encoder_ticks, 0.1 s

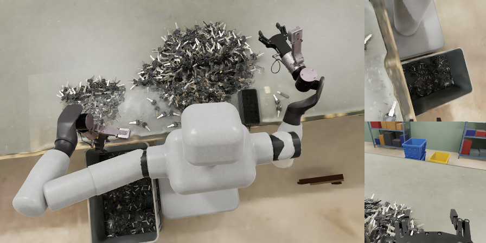R joints -7 17 30 -126 11 47 39, 466 -321 248, 93 28 -24, 29 -96 2, 71. L joints -36 114 70 -126 -9 -1 -66, 116 402 63, -27 -12 -96, -94 23 24, 41. Camera -52 95 1350, 18 -3 -98, -12 -99 0
1969,2243,2395,614,2174,2580,2497,71,1643,3346,2847,610,1945,2036,1292,41

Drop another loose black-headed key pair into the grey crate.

1969,2243,2395,614,2174,2580,2497,71,1632,3296,2810,593,1936,2128,1281,41
